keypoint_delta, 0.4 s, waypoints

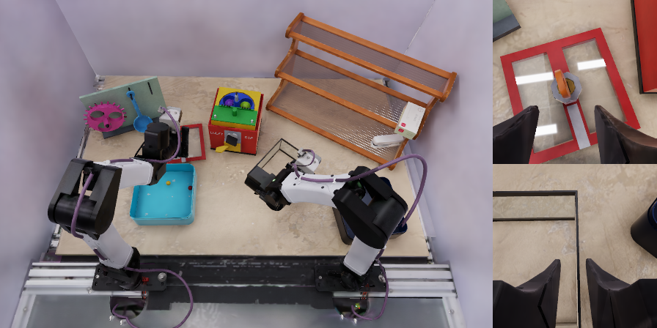R 189 894 441, 58 43 69, 77 0 -64, 27. L -210 894 577, 13 50 85, 99 1 -16, 57. Camera 963, 2 88 48, 100 -2 0

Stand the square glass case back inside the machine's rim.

R505501500496498503503499498 L500500500496500501504500499
